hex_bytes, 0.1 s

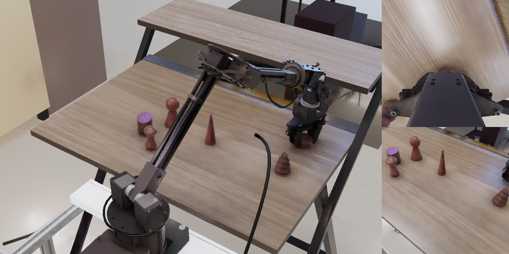R 250 667 879, -1 100 1, 90 0 44, 33. Camera 680, 0 59 81, 100 0 0

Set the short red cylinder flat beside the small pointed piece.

8027CF7A0800800800FFF
